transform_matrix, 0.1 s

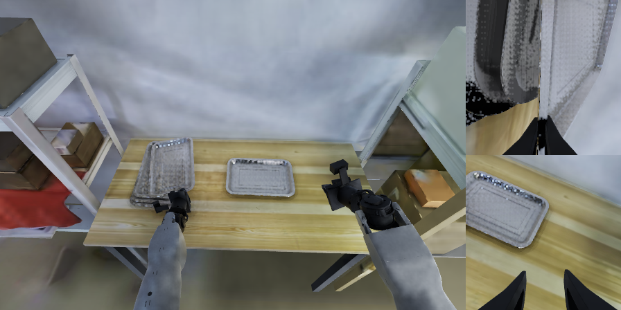R 578 -254 254, 78 14 -61, 31 -94 18, 34. L 691 272 44, 91 4 -41, 40 18 90, 6. Base. Camera 157 61 880, 66 0 -75, 0 -100 0
right matrix: 0.543 0.308 0.781 0.578 0.325 -0.935 0.142 -0.254 0.774 0.176 -0.608 0.254; gripper: 0.034
left matrix: -0.113 0.397 0.911 0.691 0.983 0.181 0.044 0.272 -0.147 0.900 -0.410 0.044; gripper: 0.006
base: 0.000 0.000 0.000

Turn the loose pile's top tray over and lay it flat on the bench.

right matrix: 0.493 0.434 0.754 0.565 0.405 -0.881 0.243 -0.240 0.770 0.186 -0.610 0.294
left matrix: -0.110 0.384 0.917 0.689 0.983 0.176 0.044 0.274 -0.144 0.906 -0.397 0.058; gripper: 0.000
